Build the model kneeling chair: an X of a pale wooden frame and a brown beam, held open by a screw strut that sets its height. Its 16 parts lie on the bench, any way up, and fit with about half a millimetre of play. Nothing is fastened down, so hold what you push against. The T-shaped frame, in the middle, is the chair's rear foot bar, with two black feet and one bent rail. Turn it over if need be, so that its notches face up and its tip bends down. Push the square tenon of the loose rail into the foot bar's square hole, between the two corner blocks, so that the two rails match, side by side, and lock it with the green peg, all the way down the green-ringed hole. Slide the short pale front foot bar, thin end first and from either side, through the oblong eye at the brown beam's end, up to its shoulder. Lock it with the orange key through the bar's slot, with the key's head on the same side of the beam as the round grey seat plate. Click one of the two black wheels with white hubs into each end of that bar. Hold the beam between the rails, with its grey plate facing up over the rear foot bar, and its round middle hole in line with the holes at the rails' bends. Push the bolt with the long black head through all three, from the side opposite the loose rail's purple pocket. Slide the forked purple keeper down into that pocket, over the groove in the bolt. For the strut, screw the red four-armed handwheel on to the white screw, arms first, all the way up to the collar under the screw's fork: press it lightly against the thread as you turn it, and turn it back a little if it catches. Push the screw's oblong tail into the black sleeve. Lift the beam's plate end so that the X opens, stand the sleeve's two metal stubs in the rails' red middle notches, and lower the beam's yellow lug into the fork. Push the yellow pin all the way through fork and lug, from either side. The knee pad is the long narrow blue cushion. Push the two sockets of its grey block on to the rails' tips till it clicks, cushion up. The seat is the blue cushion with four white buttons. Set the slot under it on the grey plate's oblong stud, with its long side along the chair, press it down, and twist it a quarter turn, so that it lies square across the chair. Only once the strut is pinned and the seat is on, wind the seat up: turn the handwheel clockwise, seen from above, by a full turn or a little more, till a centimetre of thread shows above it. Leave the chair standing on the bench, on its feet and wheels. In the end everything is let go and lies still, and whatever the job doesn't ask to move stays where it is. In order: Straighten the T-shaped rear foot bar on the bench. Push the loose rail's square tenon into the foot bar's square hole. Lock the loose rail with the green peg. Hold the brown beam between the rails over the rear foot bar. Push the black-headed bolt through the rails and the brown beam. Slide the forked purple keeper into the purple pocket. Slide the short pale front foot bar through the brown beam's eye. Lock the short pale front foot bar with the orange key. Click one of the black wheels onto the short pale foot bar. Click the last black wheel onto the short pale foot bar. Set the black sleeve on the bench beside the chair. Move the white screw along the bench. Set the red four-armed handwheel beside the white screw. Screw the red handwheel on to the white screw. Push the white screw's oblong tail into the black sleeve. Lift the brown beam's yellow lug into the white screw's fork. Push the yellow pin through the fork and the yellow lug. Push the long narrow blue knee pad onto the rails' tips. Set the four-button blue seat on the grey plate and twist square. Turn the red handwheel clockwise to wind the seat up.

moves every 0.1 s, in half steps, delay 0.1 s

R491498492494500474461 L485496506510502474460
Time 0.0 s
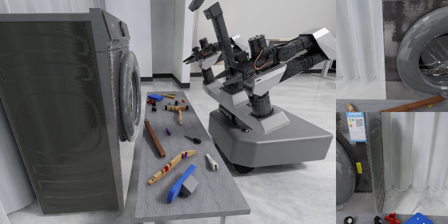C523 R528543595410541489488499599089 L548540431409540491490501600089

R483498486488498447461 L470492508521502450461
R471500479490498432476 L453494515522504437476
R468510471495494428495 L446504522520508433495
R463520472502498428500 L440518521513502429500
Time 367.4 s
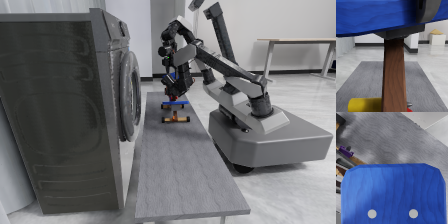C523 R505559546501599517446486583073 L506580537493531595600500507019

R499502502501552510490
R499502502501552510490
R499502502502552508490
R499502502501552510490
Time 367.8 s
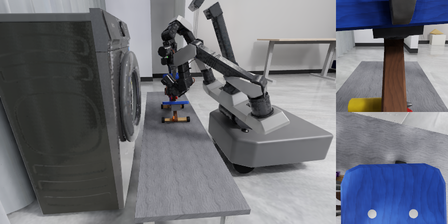C523 R505559546501599517484483597073 L506580537493531595600500507019

R498502503502530505490
R499502502500506500490
hold
hold
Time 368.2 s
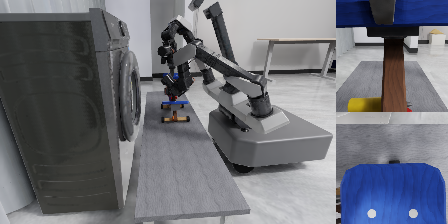C523 R505559546501599517496483598073 L506580537493531595600500507019

R499502502500502500516
R499502502500502500516
R499500502502500501513
hold
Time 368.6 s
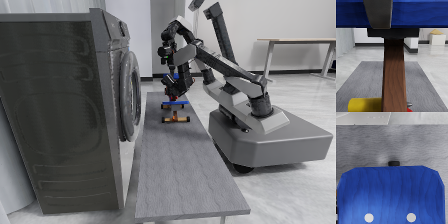C523 R505559547501598517497483598088 L506580537493531595600500507019

hold
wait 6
R501472494
R500442488498500499500
R494446515491520488500
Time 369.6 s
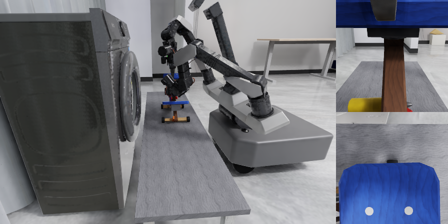C523 R505555546501598519496482598088 L506580537493531595600500507019

R490464550486542476500
R485474572482560476460
R488476567474568481460
R488480562473568482460
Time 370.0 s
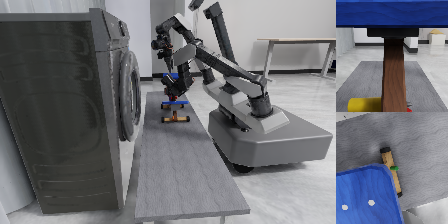C523 R505549555523597499529494595054 L506580537493531595600500507019

R485488558472568484460
R482504547470570483460
R482518540471570482476
R476550518472568484500
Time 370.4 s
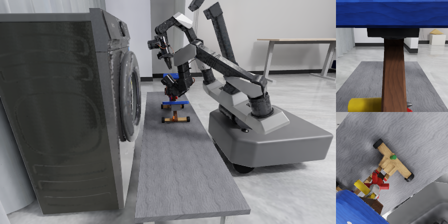C523 R502549563528589464570507571000 L506580537493531595600500507019

R470578499471568486500
R491600483467562481500
R507612476464558478500
R540596479461554471500
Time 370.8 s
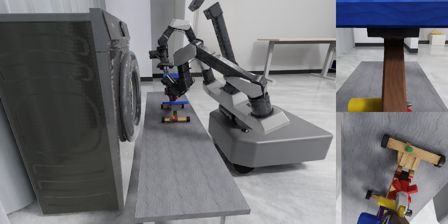C523 R497566558513573433595510529000 L506580537493531595600500507019

R564574484456550468500
R550542496474526481500
R525518505495506493500
R496502502
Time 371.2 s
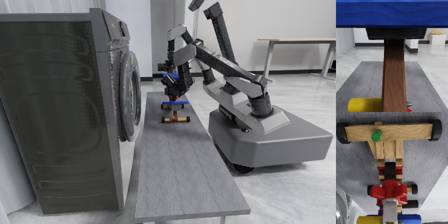C523 R506576556507557418600498507000 L506580537493531595600500507019

R495498502
R495498502
R497498501
hold
hold
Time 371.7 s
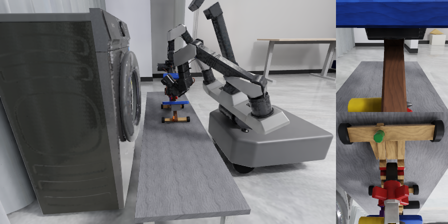C523 R506576556506558418600499507000 L506580537493531595600500507019

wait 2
R496528491
R494558483
R503578479
R510582478
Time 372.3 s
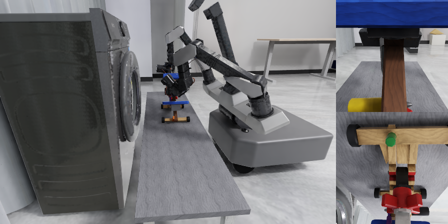C523 R503581554503557418600502506000 L506580537493531595600500507019

R511552485
R514522480 L502500501
R509504468 L502502501
R510500466
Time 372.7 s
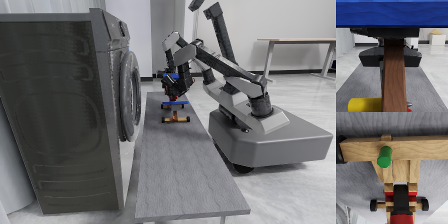C523 R503590550504557418600500505000 L506580537493531595600500507019

R510500474
R513502489
R518502501499498502500
R528502500
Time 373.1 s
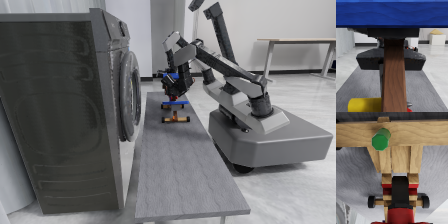C523 R504589547505557418600501506000 L506580537493531595600500507019

R535502495
R535502487
R537502484
R535504479501496494500
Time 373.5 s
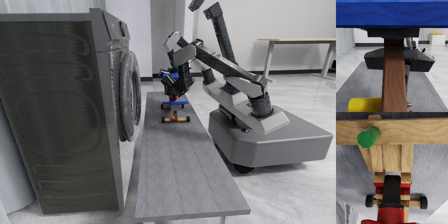C523 R508589546501558418600504504000 L506580537493530595600500507019

R534504473499496493500 L500500500
R532504495499496493500
R536502514498492495500
R528504536498494492500
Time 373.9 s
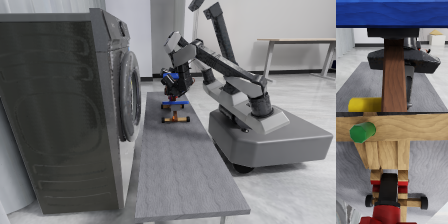C523 R509589545500558418600505504000 L506580536493530595600500507019

R510506556502498492500
R465504542
R434500520
R424498501
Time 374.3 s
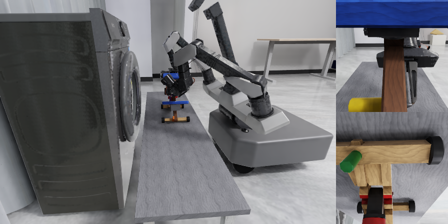C523 R507590553506558419600500507000 L506580537493530595600501507019

R430500490
R462500474
R493502464
R511502465
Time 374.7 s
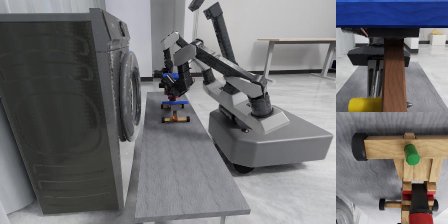C523 R498589549504558418600501505000 L506580537493530595600501507019

R514502471
R525502489
R537502503 L503500499
R544502507
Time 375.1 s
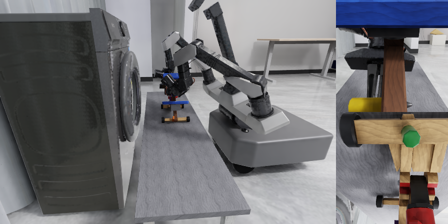C523 R500589546502558418600505506000 L506580537493530595600500507019

R550504505499500493500 L499500497503500499490
R556504499500498491500 L497498498
R554504494500496491500 L498498496
R549504486499496493500
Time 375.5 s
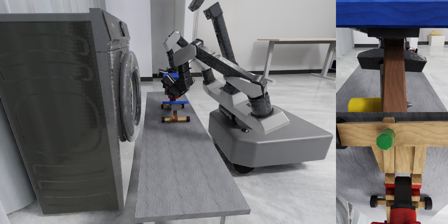C523 R504589547501558418600505505000 L507580537494530595600500506019

R555504480499496490500
R551504476500496488500
R548506472500494488500 L498498499503500499490
R545504493498492487500
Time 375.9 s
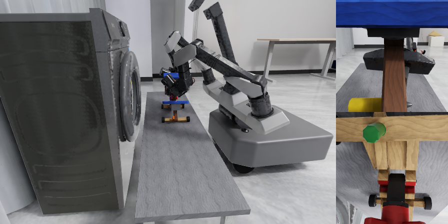C523 R507589545497558419600507502000 L507579536494529596600500506019

R548504513497490489500
R539506536498492487500 L498500503
R519508556501498489500
R469504542
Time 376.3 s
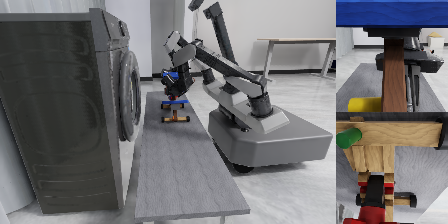C523 R513589549505557418600502507000 L507579536494528596600499506019

R437502522
R424498501
R428500489
R459500475
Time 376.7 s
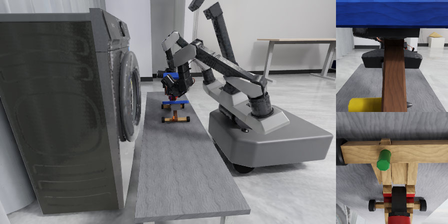C523 R500589552504557418600501506000 L506579536494528596600499507019

R493502464501498498500
R514504464
R512502470
R525502489
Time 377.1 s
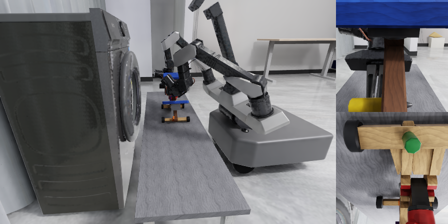C523 R499589546504558418600501506000 L506579536494528596600499507019

R537502503
R549502507
R554502505499498493500
R546502501499498490500
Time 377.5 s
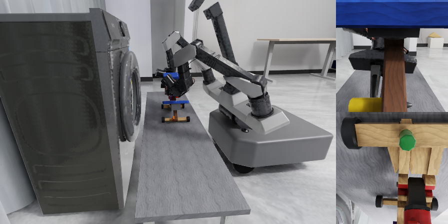C523 R502589547500558418600507505000 L507579537495528596600500506019

R546504496500498488500 L497500498
R546504492500496488500 L498500499502498501490
R549504491500496488500
R539504492500496491500
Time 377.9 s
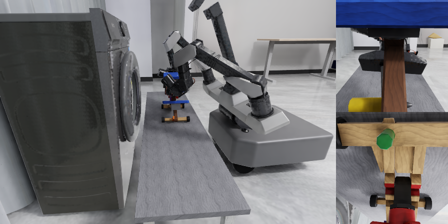C523 R505589547500558418600505504000 L507579537494527596600500506019

R537504491500496491500 L500500500
R542504487499496490500
R546504484499494490500
R548504484498492487500
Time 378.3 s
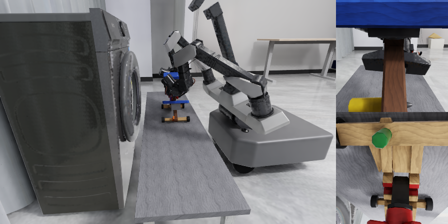C523 R506589547497559419600508502000 L507579537494527596600500506019

R546504484497492485500
R546504484497490485500
R546504484496490486500
R545504486496490486500
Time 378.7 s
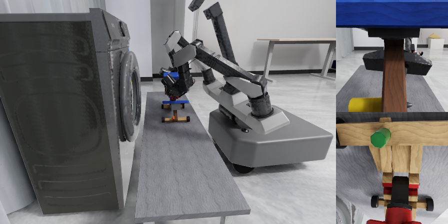C523 R506589547497559419600507501000 L507579537494527596600500506019

R545504486496490486500
R545504486497490485500
R545504486497490485500
R545504486496490486500
R545504486496490486500
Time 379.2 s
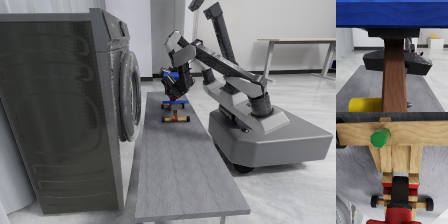C523 R506589547497559419600507501000 L507579537494527596600500506019

R545504486497490485500
R545504486497490485500
R545504486496490486500
R543504485496492486500
R500500500500500500500 L500500500
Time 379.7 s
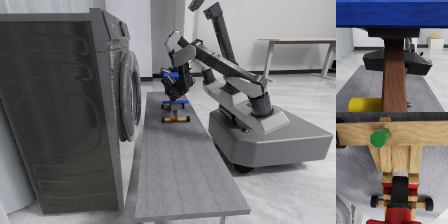C523 R506589547497559419600508502000 L507579537494527596600500506019

hold
R505500498
R505502498
R507502499
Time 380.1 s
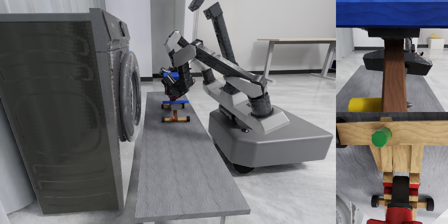C523 R506589547496559419600508501000 L507579537494527596600500506019

R508500498
R508502498
R505502498
R505500498
R505500498
R500500509499496490500
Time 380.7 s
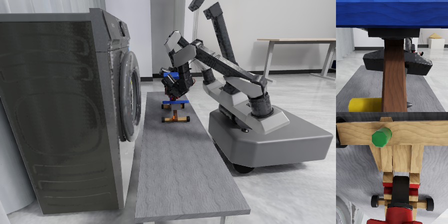C523 R506589547497559419600508502000 L507579537494527596600500507019

R491500520496492482500
R493474533498496487500
R492448539
R488428541502504505500
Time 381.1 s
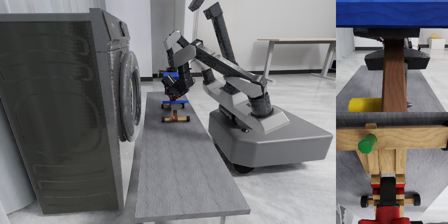C523 R509585551509557418600495508000 L507579537493527596600500507019

R485424540501504507500
R482452524500504509500
R481480512501504510500
R487496507502502505500
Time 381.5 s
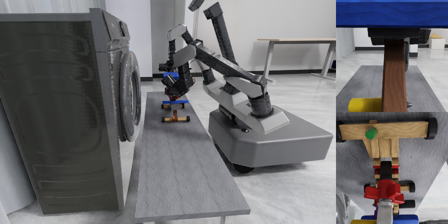C523 R508575556507557418600497507000 L507579537493527596600500507019

R488500505
R488500505
R489500503
R492500502
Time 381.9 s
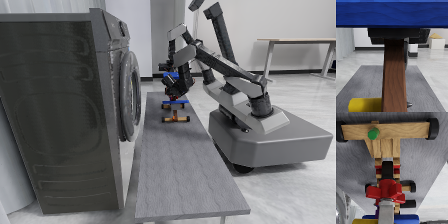C523 R508575556507557418600497506000 L507579537493527596600500507019

R495500502
R496500502
hold
hold
